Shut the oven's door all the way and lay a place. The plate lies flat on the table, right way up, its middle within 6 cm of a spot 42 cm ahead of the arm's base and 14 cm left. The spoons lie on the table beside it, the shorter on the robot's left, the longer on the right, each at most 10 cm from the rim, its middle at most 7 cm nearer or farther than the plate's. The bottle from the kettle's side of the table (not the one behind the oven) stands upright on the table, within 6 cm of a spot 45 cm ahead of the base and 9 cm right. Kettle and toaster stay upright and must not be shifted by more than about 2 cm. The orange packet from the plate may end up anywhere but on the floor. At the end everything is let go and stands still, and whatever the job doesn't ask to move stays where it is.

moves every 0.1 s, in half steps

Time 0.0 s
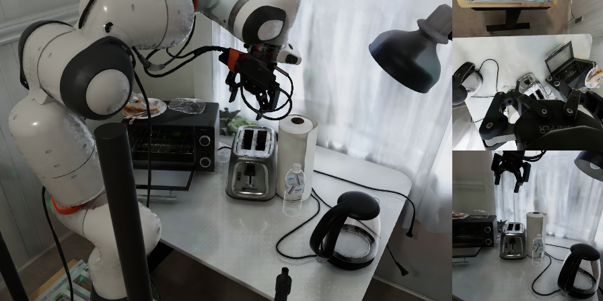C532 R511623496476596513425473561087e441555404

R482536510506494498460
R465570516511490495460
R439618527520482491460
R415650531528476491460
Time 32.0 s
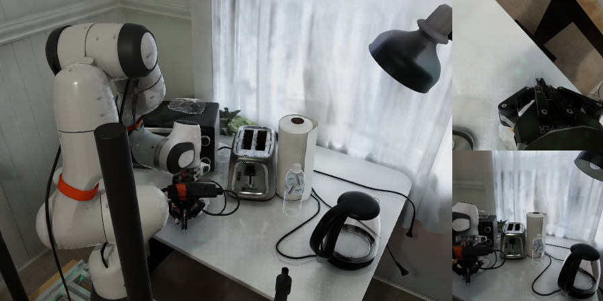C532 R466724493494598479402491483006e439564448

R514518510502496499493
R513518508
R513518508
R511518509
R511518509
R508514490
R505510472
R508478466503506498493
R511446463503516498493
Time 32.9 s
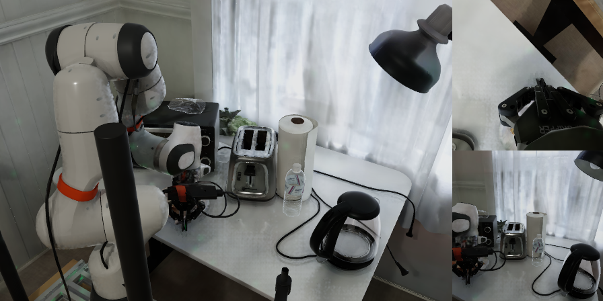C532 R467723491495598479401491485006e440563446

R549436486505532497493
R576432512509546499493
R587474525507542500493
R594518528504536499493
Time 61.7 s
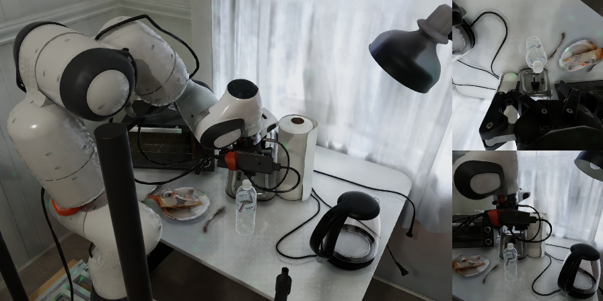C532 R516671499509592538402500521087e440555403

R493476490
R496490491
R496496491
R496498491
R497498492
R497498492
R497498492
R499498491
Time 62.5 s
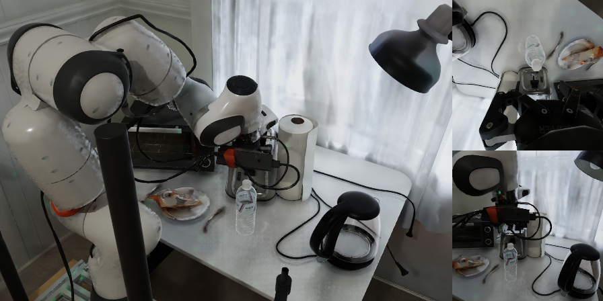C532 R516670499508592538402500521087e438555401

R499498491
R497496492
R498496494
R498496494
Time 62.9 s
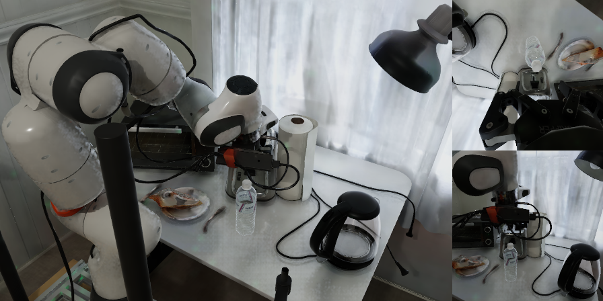C532 R516670499508592537402500522087e438555401

R498496494
R498496494
R498496494
R498494497
R499494498
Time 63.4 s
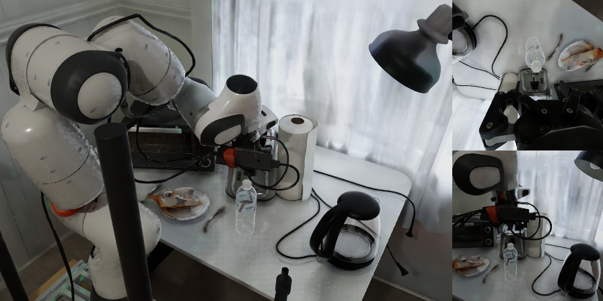C532 R516670498508593536402500522087e438555401

hold
hold
hold
hold
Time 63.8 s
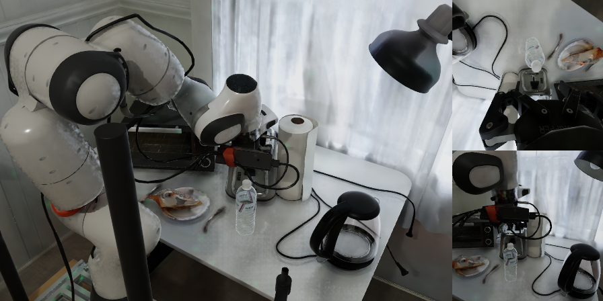C532 R515669498508593536403500522087e437555401

hold
hold
hold
hold
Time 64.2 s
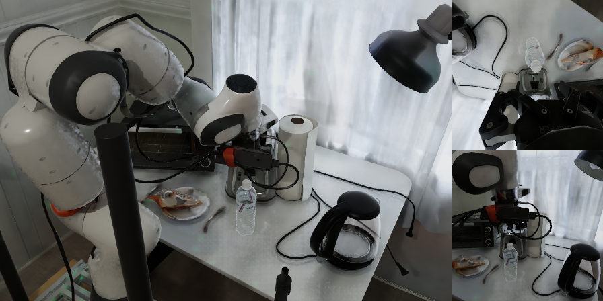C532 R515669498508593536403500522087e437555401

hold
hold
hold
hold
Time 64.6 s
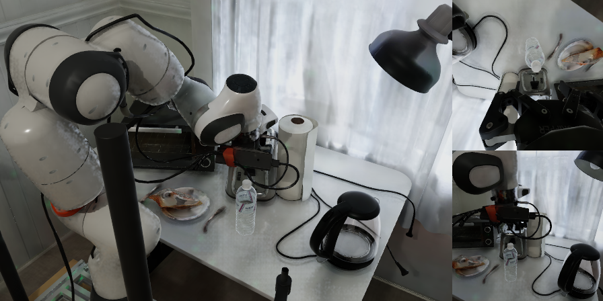C532 R515669498508593536403500522087e437555401

done
